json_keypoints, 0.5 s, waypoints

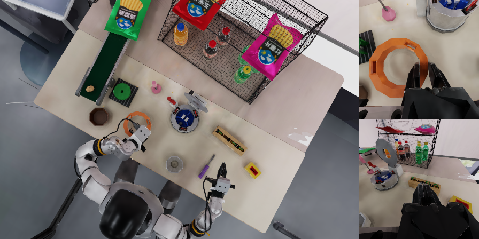R 277 -232 153, 92 22 -31, 23 -97 1, 0. L 243 112 55, 58 -12 -81, -28 -96 -5, 16. Camera 263 -42 1268, 8 4 -100, 47 -88 0
{"right": {"points": [166.5, -258.7, 190.3, 275.1, -222.6, 152.8, 279.8, -242.0, 152.9]}, "left": {"points": [173.0, 126.7, 151.8, 237.6, 94.6, 54.2, 247.6, 129.3, 56.1]}}

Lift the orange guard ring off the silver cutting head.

{"right": {"points": [166.5, -258.7, 190.3, 275.1, -222.7, 152.8, 279.8, -242.1, 153.0]}, "left": {"points": [160.9, 153.6, 141.5, 226.5, 136.2, 42.0, 230.6, 155.7, 43.2]}}
